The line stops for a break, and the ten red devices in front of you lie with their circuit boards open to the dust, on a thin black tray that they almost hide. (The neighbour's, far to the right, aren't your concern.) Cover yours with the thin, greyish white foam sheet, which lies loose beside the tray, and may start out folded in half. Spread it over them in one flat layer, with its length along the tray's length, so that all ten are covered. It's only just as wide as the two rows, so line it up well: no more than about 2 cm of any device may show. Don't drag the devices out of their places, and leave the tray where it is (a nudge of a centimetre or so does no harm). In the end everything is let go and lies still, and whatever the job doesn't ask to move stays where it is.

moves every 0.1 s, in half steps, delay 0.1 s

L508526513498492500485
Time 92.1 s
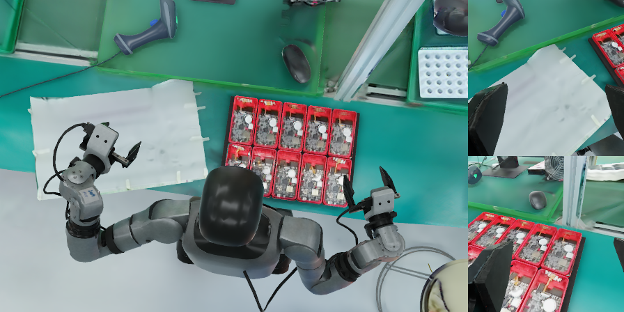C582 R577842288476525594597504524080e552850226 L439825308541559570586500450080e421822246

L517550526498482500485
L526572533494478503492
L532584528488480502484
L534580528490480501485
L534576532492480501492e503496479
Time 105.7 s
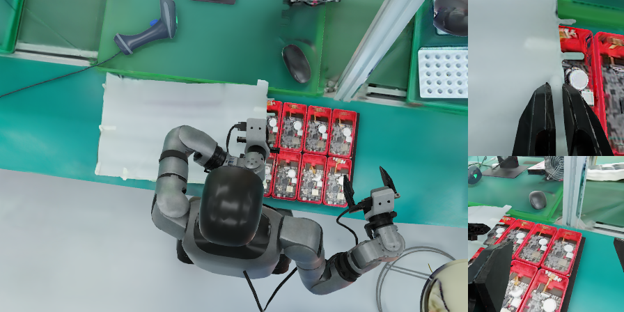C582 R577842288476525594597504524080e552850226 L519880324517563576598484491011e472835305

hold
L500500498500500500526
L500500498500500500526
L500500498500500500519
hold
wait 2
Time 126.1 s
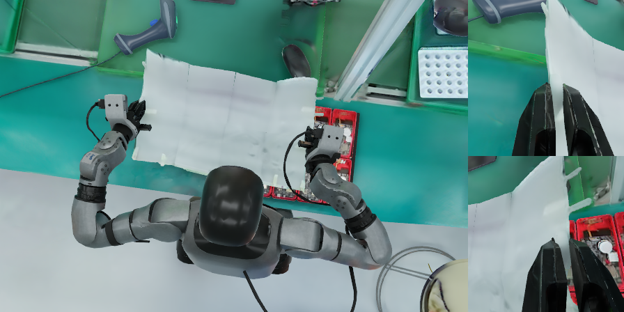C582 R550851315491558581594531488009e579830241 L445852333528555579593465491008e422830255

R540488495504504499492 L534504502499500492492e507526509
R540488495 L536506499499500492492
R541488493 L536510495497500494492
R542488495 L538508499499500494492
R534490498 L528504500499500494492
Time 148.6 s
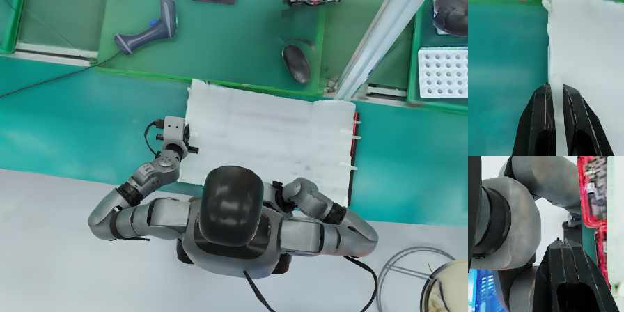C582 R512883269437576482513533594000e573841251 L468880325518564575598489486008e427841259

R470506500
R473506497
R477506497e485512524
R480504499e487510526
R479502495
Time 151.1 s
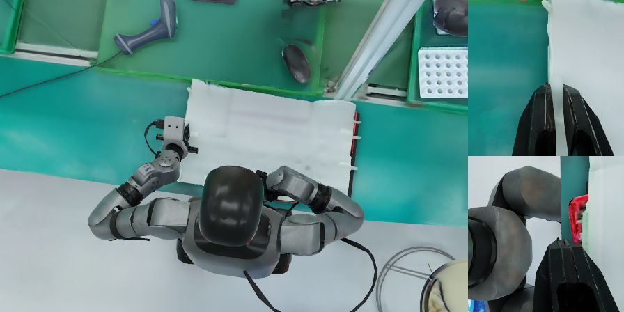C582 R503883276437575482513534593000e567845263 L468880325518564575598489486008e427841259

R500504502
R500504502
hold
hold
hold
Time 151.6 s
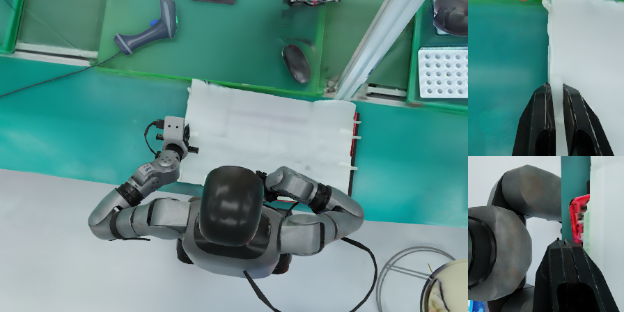C582 R503883276437576481512533594000e567845264 L468880325518564575598489486008e427841259

R503502492
R503502479501498496500
R503500479
R512498480
R518498480
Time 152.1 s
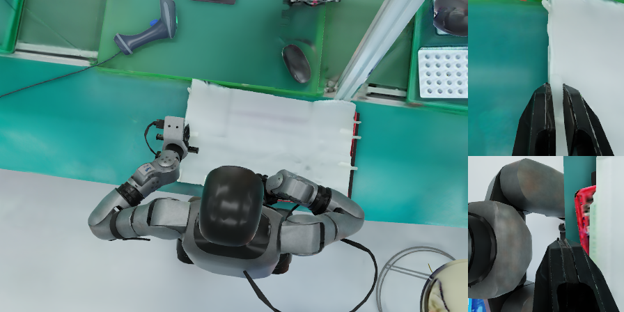C582 R506884273440578483514531594000e569844262 L468880325518564575598489486008e427841259

R522498479
R516496484
R515496488
R515496488
R513496488e521474493
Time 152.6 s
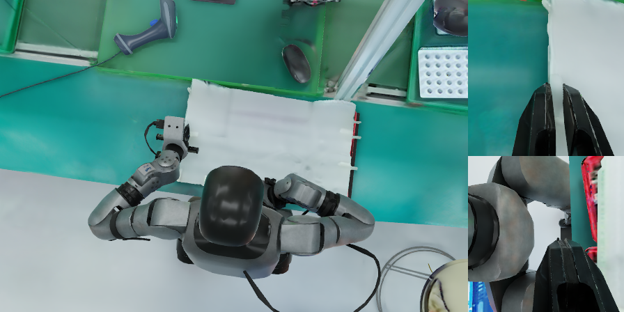C582 R511885272440578483514531594000e573840258 L468880325518564575598489486008e427841259

R511496489e520474496
R509494489
R505496489
R507498489
R507498489
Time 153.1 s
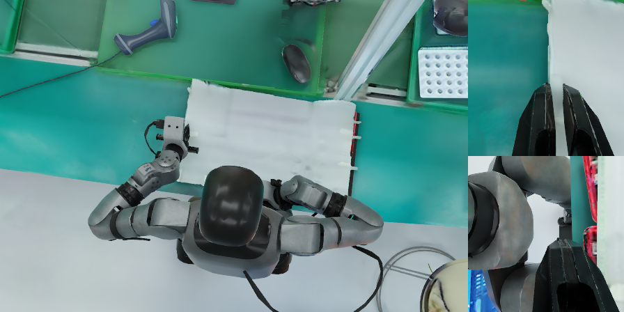C582 R513884271439578483513530594000e576836257 L468880325518564575598489486008e427841259

R509498491
R507498491
R509498491
R509498493
R509500495
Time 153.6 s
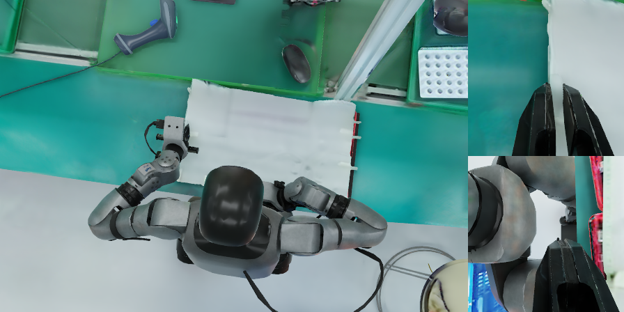C582 R515884270439578483513531594000e578834255 L468880325518564575598489486008e427841259

R509500495
R509498495
R509498495
R509498495
R507498495
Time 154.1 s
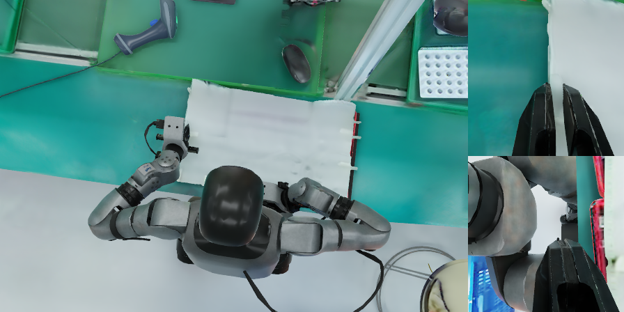C582 R518885269439577482513531594000e579831254 L468880325518564575598489486008e427841259

R503498496e504488503
Re503492506
R499498494
R497498492
R497498494
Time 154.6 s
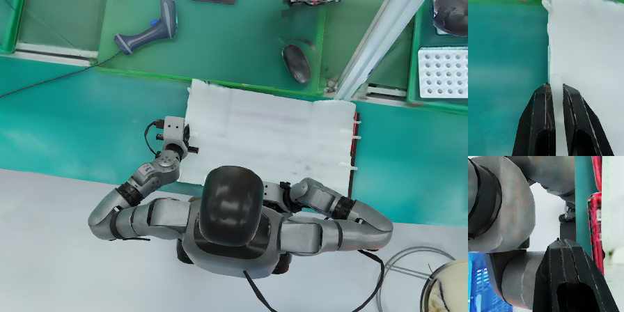C582 R518885270439578483513531594000e580830254 L468880325518564575598489486008e427841259

R497498494
R499498496
hold
hold
hold
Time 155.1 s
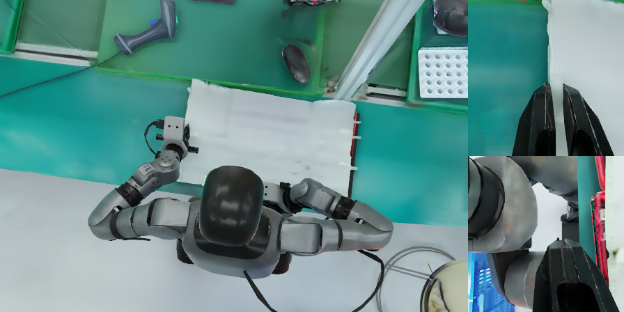C582 R518884269439577482512532594000e580830254 L468880325518564575598489486008e427841259

hold
R497500506506500499500
R494500513514500498500
R492500517518500498500
R492500519520500499500
R494500519514500498500
R496500519508500499500
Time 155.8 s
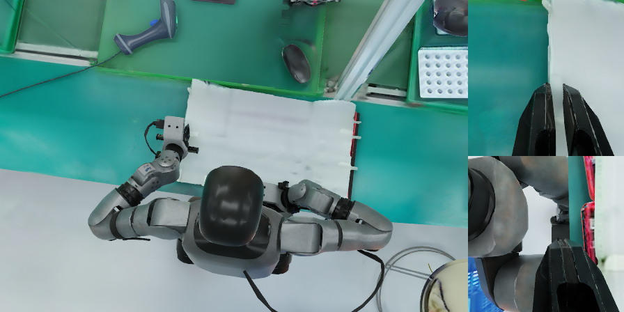C582 R517884272440579490513522597000e579830254 L468880325518564575598489486008e427841259

R498500518
R501502520
R502502518
R502502516
R511496507
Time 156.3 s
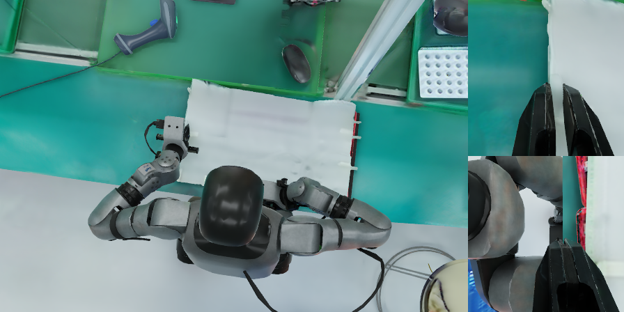C582 R517884273440579489512523597000e579830255 L468880325518564575598489486008e427841259

R518490500
R523486491
R509486493
R510484499501502504500 L500502500
R517482504499506504500 L500504500500502500492
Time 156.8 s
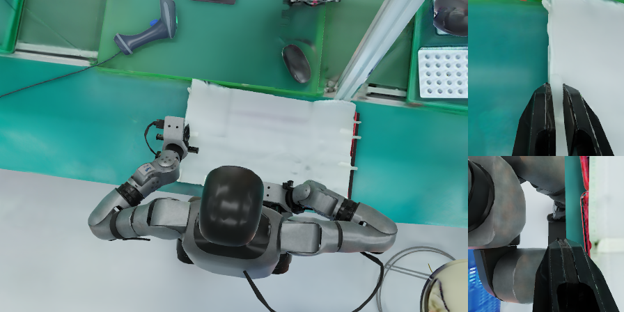C582 R520882272440580491514521597000e581825252 L468880325518564575598489486008e427841259

R525478503495508505500 L502504500
R523478507495508505500e509454495 L500506500
R523478509495508505500e508454497 L500506500
R523478507495508505500 L500506502
R519482504495508505500 L500504502
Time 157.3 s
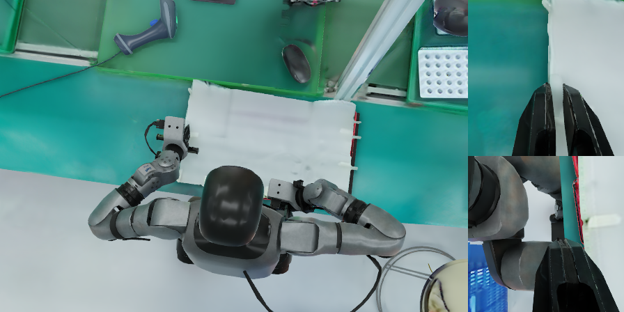C582 R526878271438578490518526595000e583816250 L468881324519564574598489485008e427841259

R521484507497508504500 L500504502
R523484509497508504500 L502502502
R530482510497510504500 L502504502500500502492
R530482512499510504500 L502504502
R530482512498512502500 L500506502
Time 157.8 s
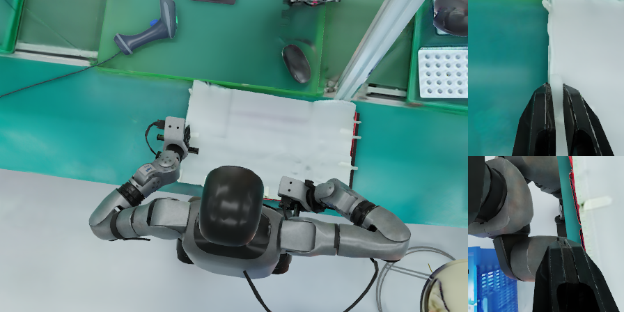C582 R532874271435576491523531592000e583807249 L469882324519564574598488484008e427841259

R528482513498510502500 L500506500
R526482511498510502500 L500504500
R528486513501512504500 L500504502
R534488512502514504500 L500506502
R536490514504516501500 L500506502
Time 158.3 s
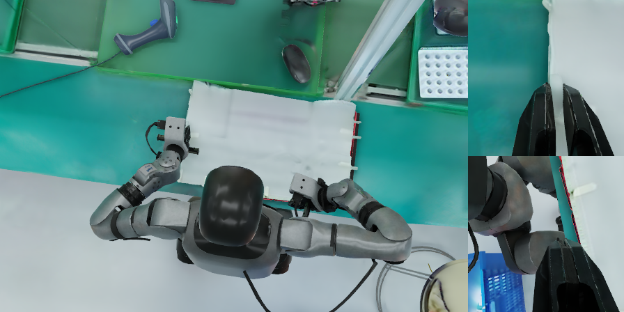C582 R538870273433574496531533589000e581799248 L468883324518565574598489485008e427842259

R536492512504516501500 L502504502
R536492512504516501500 L502504502
R538492511504516499500 L502504502502502502492
R539492509502516500500 L502504502
R539492509502516500500 L502504502
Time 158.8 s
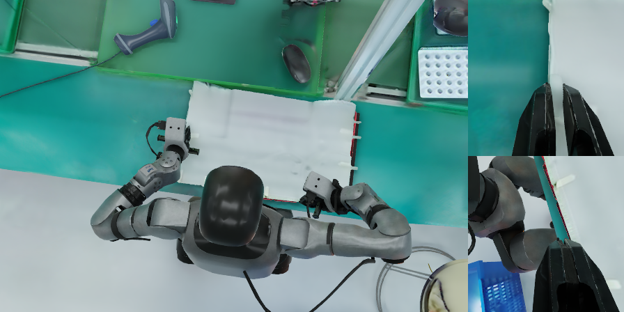C582 R544868274431573505540532586000e580793249 L468885324518565574598490484008e428842259

R541494507502516500500 L502504502
R541494507502516500500 L502504502
R541494507502516500500 L502504502
R543492507502516500500 L502504502
R545492506502516498500
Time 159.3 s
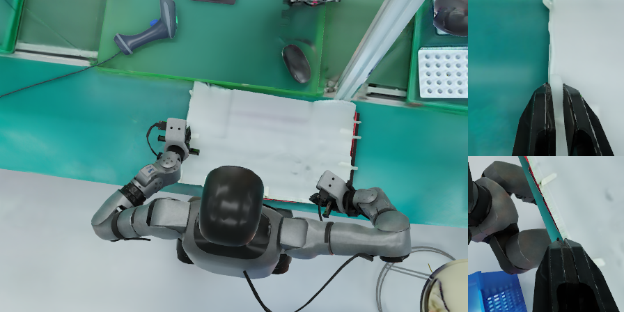C582 R551866275431571514549531582000e579791249 L468886324518565574598490484008e428843259

R545492504502516498500
R545494504502516498500
R545494504502516498500
R545494504502516498500
R545492502500516498500
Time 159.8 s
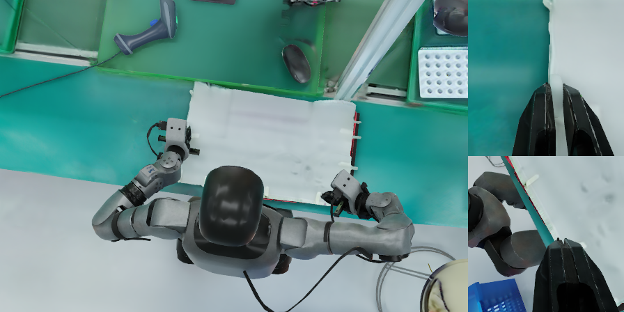C582 R557864277431569522556531577000e578790249 L469886324518564574598490484008e428843259

R547494504500516498500
R549494504501514496500
R549494504501514496500
R547494502502516498500
R545496502500516498500
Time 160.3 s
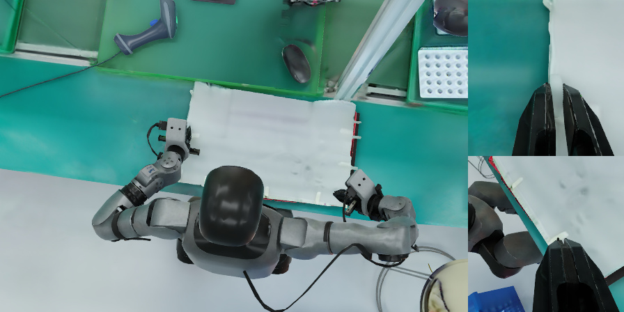C582 R565862278433568531564530571000e578791249 L469886324518564574598490484008e428843259

R545496502500516498500
R538498501499512496500
R538498501501512496500
R541498503501512496500
R545498504501514496500
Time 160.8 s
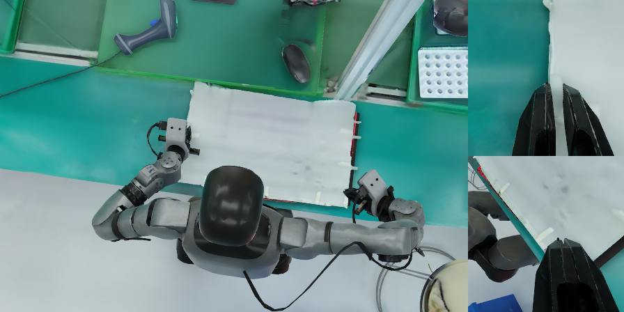C582 R571860279436567538570530565000e579792249 L469886324518564574598490484008e428843259

R547498504501514496500
R547496504501514496500
R547496502499514496500
R545496502499512496500
R534498502499508496500
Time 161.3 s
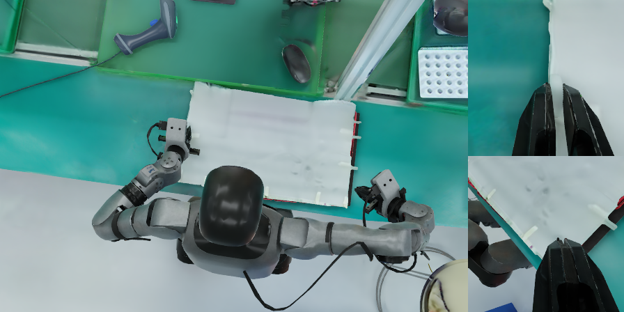C582 R578859280439566545575530559000e580793248 L469886324518564574598490484008e428843259

R533498502499508496500
R533498502499508496500
R534498502501510496500
R533498502501508494500
R532496500499508494500
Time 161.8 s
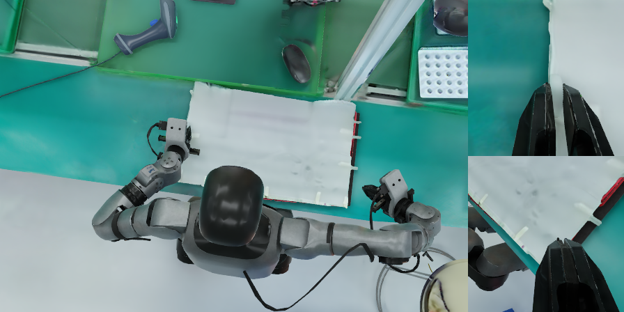C582 R582859281441565549578530555000e580795247 L469886324518564574598490484008e428843259

R530498500499506496500
R528498500499506496500
R526498501499506494500
R526496501499506494500
R526496501501506494500
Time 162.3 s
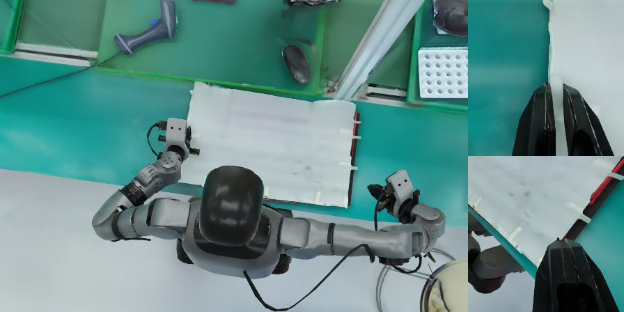C582 R584859281443564551580530552000e581796247 L469886324518564574598490484008e428843259

R526496501501506494500
R524496501499506496500
R526498499499504496500
R526498501499506496500
R526496501501506494500
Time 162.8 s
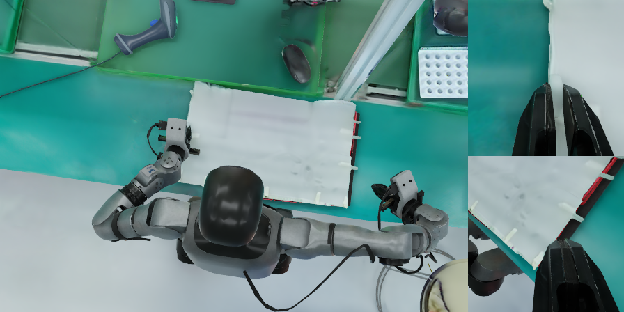C582 R587859282444564553582531549000e581797247 L469886324518564574598490484008e428843259

R525494503501506494500
R524496501501504494500
R522498499499502494500
R518498500
R516496500
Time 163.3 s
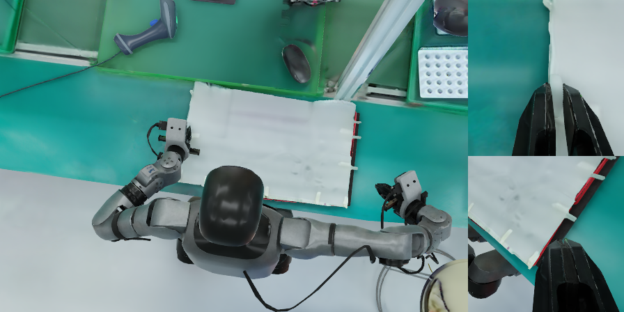C582 R589858282446563555583530547000e581798247 L469886324518564574598490484008e428843259

R514496500
R514496500
R514498500
R510498499
R506498499
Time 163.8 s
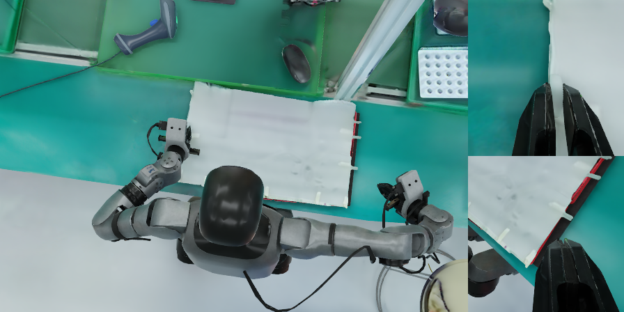C582 R590858282447565555583528547000e581798247 L469886324518564574598490484008e428843259

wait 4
L499500496
L499500492500498500492
L499500490500496500492
L500498488
L500498488500496500492
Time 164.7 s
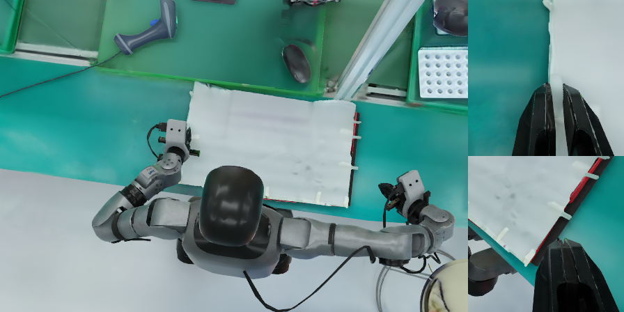C582 R591858282447565555584528547000e581798247 L468886323518564574598490485008e428843258

L500498488
L501498492
L501498494
hold
hold
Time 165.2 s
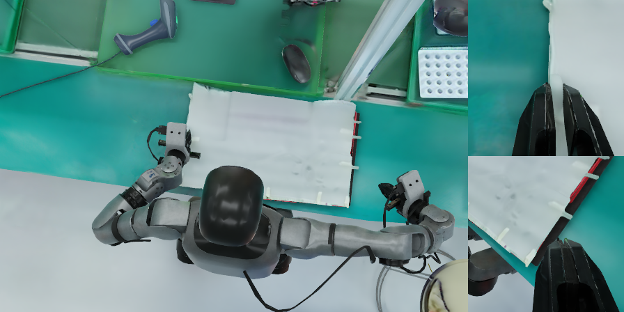C582 R591858282447565555584528547000e581798247 L469885322517564575599490487008e428843257

hold
hold
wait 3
R500500500500500500530 L500500500500498502522
R500500500500500500530 L500500500500498502522
R500500500500500500521 L500500500500500500516
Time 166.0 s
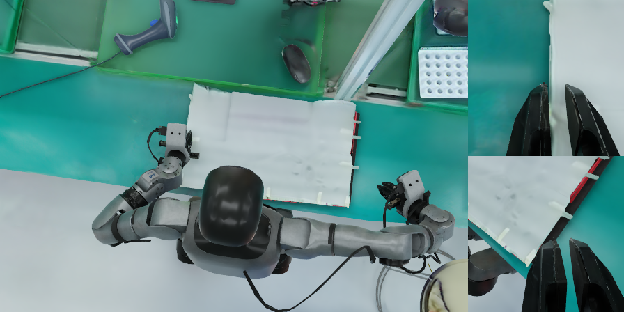C582 R591858282447565555584528547028e581798247 L468885321515564575599491488028e428843256

hold
hold
hold
hold
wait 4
R500500500500502500511 L498490500
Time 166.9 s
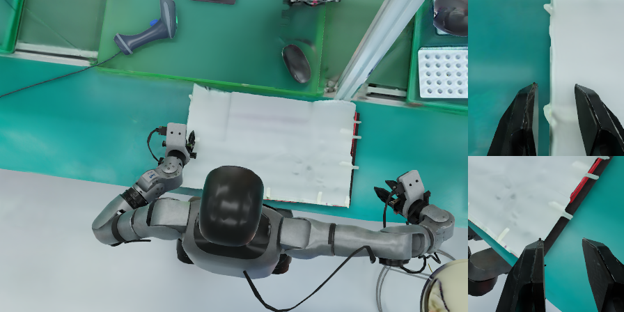C582 R591858282447565555584528547030e581797247 L468885321516564575599491487029e428842257

R500500500500500500511 L498478500
R498502500500500500506 L500468500
L500464500
L500472500
R498502500500500502510 L496472499499500496509
